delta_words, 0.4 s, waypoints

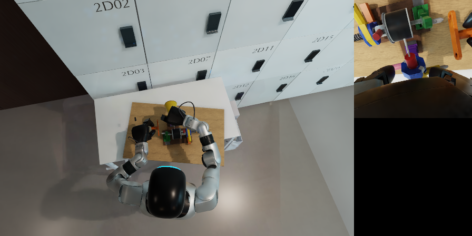R -4 1020 390, -5 97 22, -99 -8 10, 50, tips -29 54 137, -31 113 129, -55 42 57. L -111 1063 356, 58 68 44, -11 -48 87, 14, tips 24 71 127, 29 94 125, 56 43 50. Camera 1181, 1 93 36, 100 -1 0

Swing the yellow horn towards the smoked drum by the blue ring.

R left 3 up 4 away 1 tipaway 1 ccw 2 tipright 1 open 6t500501500i500499500m500500500 L tipaway 0 close 14i500500500
